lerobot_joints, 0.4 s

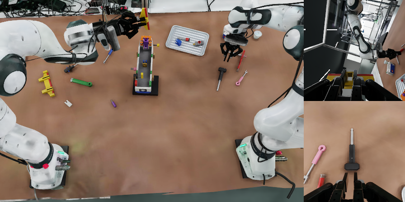R joints -22 37 26 -102 -4 110 -153, 535 -466 74, -44 18 -88, 36 93 0, 16. L joints -22 9 -9 -122 -123 117 -144, 516 24 419, 18 -98 8, -27 -13 -95, 20. Camera -271 20 1221, 43 -2 -90, -4 -100 0
{"right_j1.pos": -21.5, "right_j2.pos": 37.1, "right_j3.pos": 25.6, "right_j4.pos": -101.5, "right_j5.pos": -3.5, "right_j6.pos": 110.3, "right_j7.pos": -153.4, "right_grip.pos": 19, "left_j1.pos": -22.0, "left_j2.pos": 9.4, "left_j3.pos": -9.4, "left_j4.pos": -122.4, "left_j5.pos": -122.8, "left_j6.pos": 116.7, "left_j7.pos": -144.3, "left_grip.pos": 22}

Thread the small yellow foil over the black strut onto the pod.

{"right_j1.pos": -21.6, "right_j2.pos": 37.9, "right_j3.pos": 25.5, "right_j4.pos": -105.2, "right_j5.pos": -3.7, "right_j6.pos": 114.5, "right_j7.pos": -153.3, "right_grip.pos": 80, "left_j1.pos": -22.0, "left_j2.pos": 9.4, "left_j3.pos": -9.4, "left_j4.pos": -122.4, "left_j5.pos": -122.8, "left_j6.pos": 116.7, "left_j7.pos": -144.3, "left_grip.pos": 0}
